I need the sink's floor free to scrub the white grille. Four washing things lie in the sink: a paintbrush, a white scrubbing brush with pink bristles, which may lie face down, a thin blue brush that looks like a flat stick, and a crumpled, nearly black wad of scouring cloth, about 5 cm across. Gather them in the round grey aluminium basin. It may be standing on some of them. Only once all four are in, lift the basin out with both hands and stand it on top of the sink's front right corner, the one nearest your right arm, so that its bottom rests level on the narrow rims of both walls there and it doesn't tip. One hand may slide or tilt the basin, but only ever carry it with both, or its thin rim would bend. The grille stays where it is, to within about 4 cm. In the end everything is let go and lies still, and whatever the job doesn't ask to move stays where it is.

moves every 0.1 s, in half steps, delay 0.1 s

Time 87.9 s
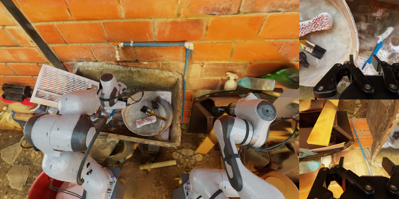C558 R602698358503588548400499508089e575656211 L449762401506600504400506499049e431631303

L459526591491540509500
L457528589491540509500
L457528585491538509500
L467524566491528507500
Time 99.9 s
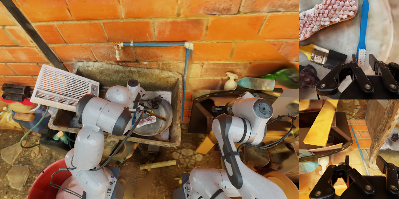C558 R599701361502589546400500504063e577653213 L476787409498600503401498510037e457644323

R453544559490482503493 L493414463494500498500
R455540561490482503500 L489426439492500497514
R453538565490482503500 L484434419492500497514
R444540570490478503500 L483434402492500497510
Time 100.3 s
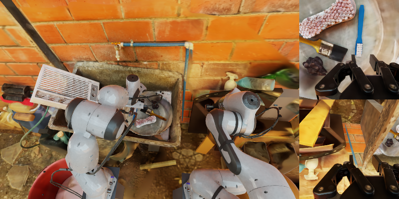C558 R591709369496591540400498494050e583644224 L476774406498600503401498510050e450638315

R455532559492482501500 L487446415494500498500
R453536563492482501500 L487450411494496496500
R451538564490482501500 L485454407494492498500
R442544572490478503500 L484456400494490498500
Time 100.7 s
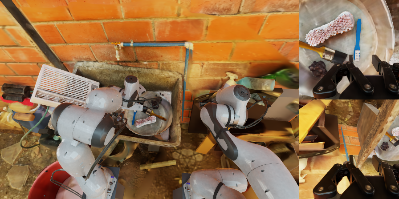C558 R584715376493593535401498486050e585637235 L475768398498600503400498509050e442633307

R455534559492484501500 L486464417494492498500
R455536563492482501500 L490468427494484498500
R453538567490482501500 L489474437494476500500
R444542572490478501500 L489478439494470502500
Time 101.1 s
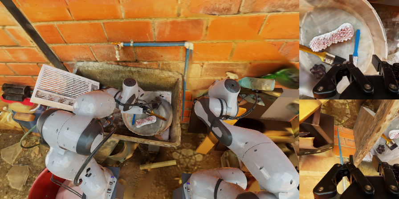C558 R577721383490595530403497477050e586632248 L474764390498600503400498501050e435630301

R455534561492484501500 L492484449494478502500
R455538565492482501500 L494484449494476502500
R453542567492482501500 L494484447494472502500
R446544572490480501500 L494482443494468502500
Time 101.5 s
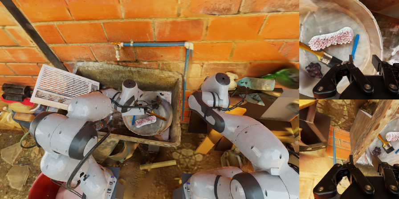C558 R570726390488596524405496469050e585629261 L473762386496600502401497487050e432630298

R457536561494484502500 L494484451494476502500
R457538565492484501500 L492484451496476502500
R453540567492482501500 L488484451496472504500
R446544572490480501500 L486484447496468504500
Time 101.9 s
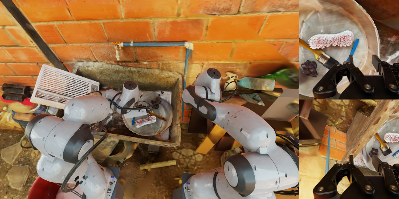C558 R564732397487597518408495461050e583629274 L473761381495600501404496473050e429629295

R457536559492484501500 L487486455494476502500
R455540559490482499500 L486486453494476502500
R451542560490480499500 L486486451494472502500
R445544564488478499500 L484486447494468504500
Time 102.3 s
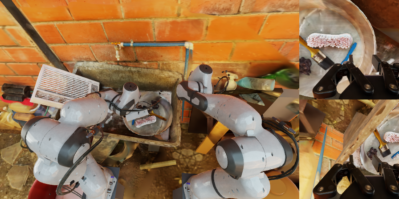C558 R557738405487598514412495453050e579630287 L473761377494600499409494460050e427629292

R454534551490484499500 L487488455496476504500
R452538554488484499500 L485490455496476504500
R450540556488482499500 L486492453496472504500
R443546564486480499500 L484494449494468504500
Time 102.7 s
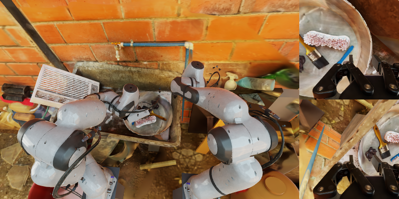C558 R552744411487599509415494447050e576633297 L472760374493600498414493449050e425629290

R454536553490484499500 L485494455496476502500
R452542554490482499500 L487500459496476502500
R450544556488482497500 L487506459494472502500
R445546558488480497500 L487512461494470504500
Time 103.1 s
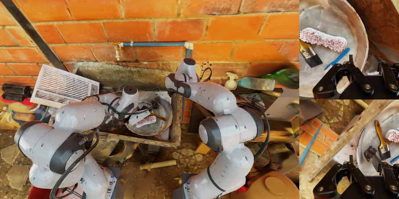C558 R545751419489599502421492440050e571639310 L471761369492600496424491436050e424629289

R454536551490484497500 L489510465494476502500
R462538545492484497500 L492504471496486502500
R471536538492486497500 L496500478496492500500
R477530532492488495500 L497496482
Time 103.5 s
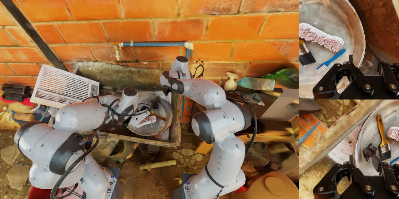C558 R538757425490599497425491434050e568644319 L470763367491599494430490429050e424629288

R482526529494488496500 L497496484
R484520525496490496500 L497496484
R486516521496490496500 L499496484
R489514517496492496500 L501494486
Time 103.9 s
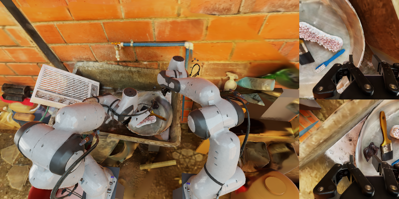C558 R536762428491599495428490432050e566649324 L470763366491599494431489429050e424629288

R491512515496492496500 L501494490
R491510515496492496500 L502496494
R491510515496492496500
R493506512498494498500
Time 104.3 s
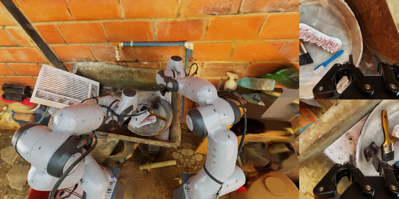C558 R534764429492599493429489430050e565651326 L470762365492599493431489428050e423629287

R497502510
R500498506
R500496506
R500496504
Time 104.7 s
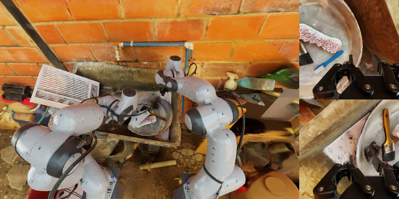C558 R534765430492599493430489429050e565652327 L470762365492599493431489428050e423629286

R502496504
R502496502
hold
hold
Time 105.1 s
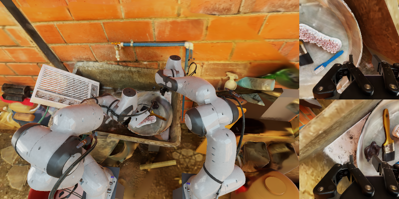C558 R534764430492599493431489429050e565652327 L470762365492599493431489428050e423629286

hold
hold
hold
hold
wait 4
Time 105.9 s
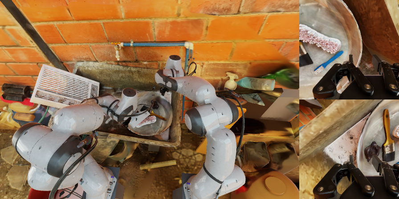C558 R534764430493599492431489429050e564653328 L470762365492599492431489429050e424629287

hold
R498516498 L500514502
R496530496 L498530500
R494556494 L496556498
R494572494 L496572498
R494572496 L494574496
R496568498 L494570496
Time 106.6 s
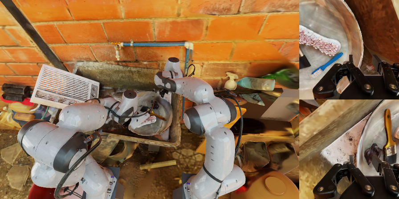C558 R533772429493599491431489428050e564655330 L469770364491599491431488429050e428629291

R496556498 L494558498
R496544498 L496548500
R498528498 L496534500
R498522498 L498528500
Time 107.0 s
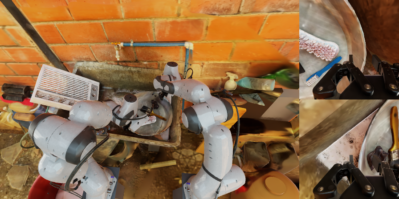C558 R533780429493599490431489428050e563658332 L469777364490599491431487429050e433629296

R498520498 L498524500
R498520498 L498524498
R500520498 L498522498
R500520498 L498520496
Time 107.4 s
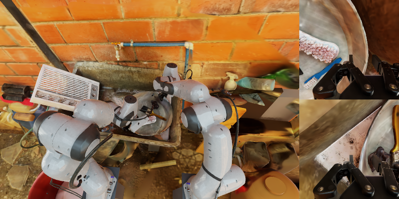C558 R532782428494599491431489428050e562659333 L468780364490599491431487429050e435630298

R500516498 L500516498
R500514498 L500512498
R500510498 L500510498
R500506498 L500506498
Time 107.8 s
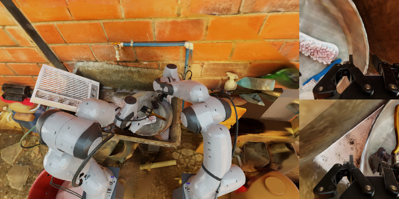C558 R532783428494599491431489428050e562660333 L468781364490599491431487429050e436630300

R500506498504502502460 L500506498504500496460
R500506498504502502460 L500506498504500496460
R500504496504502502460 L500506498504500496460
R498502496502502502462 L500504496502500498464
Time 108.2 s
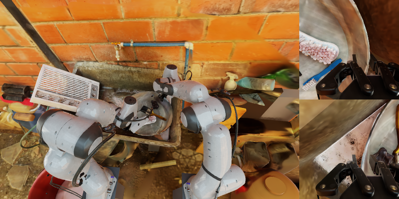C558 R533784429493599492431490428029e562660333 L468782364491599492431488429025e436630300

R498494496500502502472 L500500496500500498475
R504492500502502500481 L500496494500502500479
R504492500500502500481 L502496494500502500480
R504492500500502500481 L502496494500502500480
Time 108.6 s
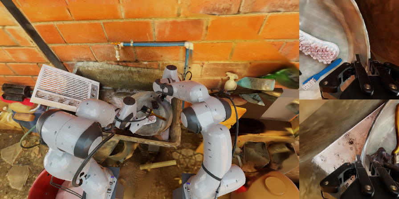C558 R532784428493599492431489428019e562660333 L468782364492599493432489428021e436630300

R504492500 L502496494
R504492500 L502496494
R504492500 L502496494
R504492500 L502496494
R504492500 L503496492
R504492502 L503496492
R504492502 L503496492
R504492502 L501496492
R504492502 L503496492
R504494502 L502496494
R504490500 L502486494
R502486500 L502478496
R502468500 L502458496
R502450500 L502442496
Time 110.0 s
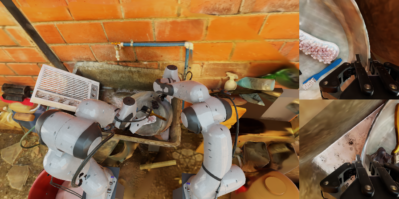C558 R532783428492599492431489429019e563658332 L468781364493600493431490428021e434630298

R500426500 L500416496
R498406502 L496396496
R498388498502504498490 L490376499498504504490
R500376494504508498490 L484364505498508504490
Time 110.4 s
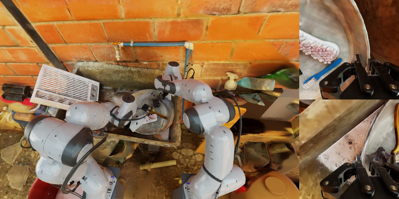C558 R534772427492599490430488429019e564654328 L470771364494600493430491429021e427629291

R512372477504514498490 L482360505498514506490
R521372462504520498490 L480360502500520506490
R535384440504524496490 L484370495500524506490
R544396427504528496490 L487382489500528506490
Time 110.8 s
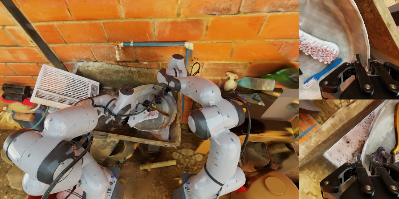C558 R538754423491599491426488434018e568645319 L469753364494600494425492434020e416629280

R544418421502528496490 L491402483500528506490
R544436419502526496490 L495420482499526508490
R539452431502522496490 L497436484497522508490
R539462431504520496490 L501444484497522508490
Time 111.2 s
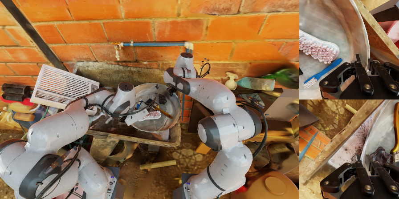C558 R545743411490599492418487444018e573636306 L470742361494600495418493443020e410631273

R541468431504520496490 L503450484499522508490
R539470435504520494490 L505454486499520508490
R539474433506518494490 L507456483499520508490
R541476431506518494490 L509458483499520508490
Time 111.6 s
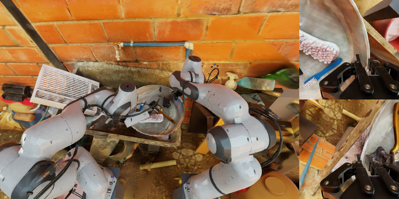C558 R552739400488599492413486453018e577632294 L473738357494600496413492452020e407632270

R539478433506518494490 L512460481499518508490
R542480429506518494490 L516464479499518508490
R544482427507518492490 L518466475499518508490
R546484423507518492490 L522470474499518508490
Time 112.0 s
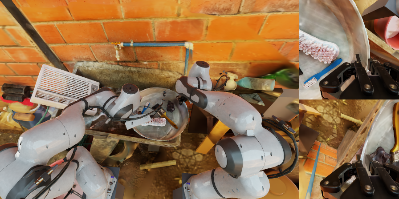C558 R558737390487599493410485460018e580629283 L475736354493600496409492459020e405633269

R534486446507512492490 L515474481500514506490
R534490446507510492490 L518478475500512506490
R537492443507510492490 L522480470498512504490
R541494433507512492490 L529482462498512504490
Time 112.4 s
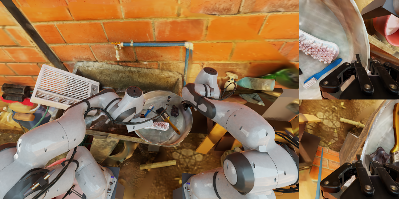C558 R564736378487599494407485467018e584629270 L479734349491600498406491467020e404634269

R534494448507510492490 L524482470498510504490
R538494447507508492490 L529484462500508504490
R540496445507506492490 L534488452500506504490
R543498443507504492490 L536490447
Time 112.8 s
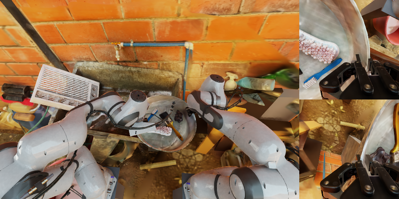C558 R570737367486599494405485472018e586630259 L483735344491600498404491472020e403634268

R547502441507502490490 L543496437
R546502447507502490490 L545498437
R539500461507500490490 L538496447
R536500473507500492490 L535498457
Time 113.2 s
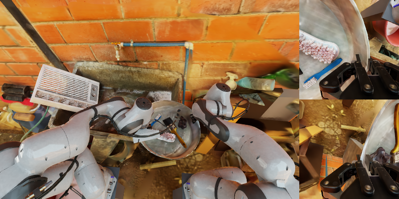C558 R576740357486599495405486474018e588632249 L488736335490599498404489475020e403634268

R531498482507498492490 L533500464
R529498488505498492490 L531502468
R524494500505498490490 L526498478
R522496506505498490490 L523502486
